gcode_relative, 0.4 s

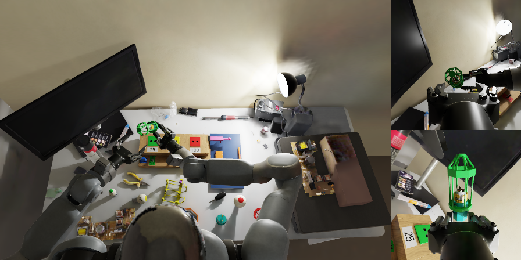R 572 104 156, 79 58 -18, 54 -54 64, 34. L 466 156 244, 78 -49 -38, -58 -80 -15, 77. Camera -20 -39 1305, 44 -3 -90, -2 -100 2

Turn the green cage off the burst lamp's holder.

T1 G91 G1 X3.6 Y-3.8 Z3.9 A-3.2 B-5.1 C0.7 S0.0
T2 G91 G1 X0.2 Y0.1 Z-0.1 A0.0 B0.0 C0.0 S76.3
